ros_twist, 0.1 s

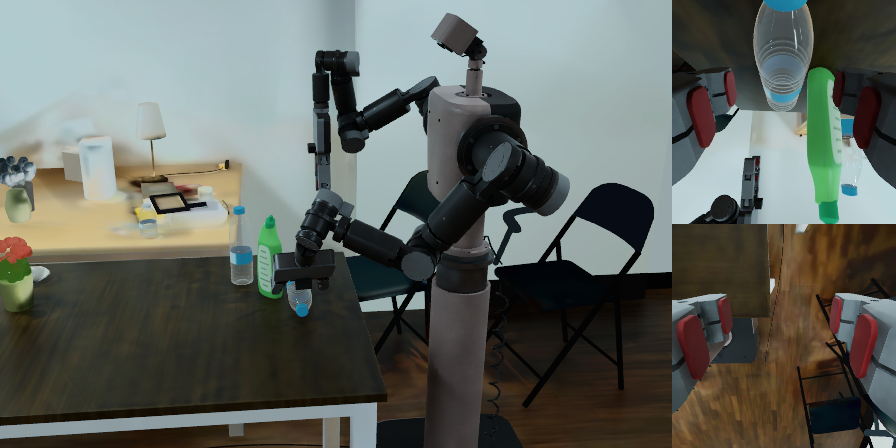R 336 -432 188, -1 -2 -100, -2 -100 2, 106. L 439 -9 71, 1 -79 -62, 100 2 0, 106. Camera 532 1773 896, -10 -93 -34, -99 11 0

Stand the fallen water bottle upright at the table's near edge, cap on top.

right_twist: {linear: {x: 0.000, y: 0.000, z: 0.000}, angular: {x: 0.00, y: 0.00, z: 0.00}}
right_gripper: {position: 0.106}
left_twist: {linear: {x: 0.003, y: -0.033, z: -0.050}, angular: {x: -0.01, y: 0.00, z: 0.02}}
left_gripper: {position: 0.091}
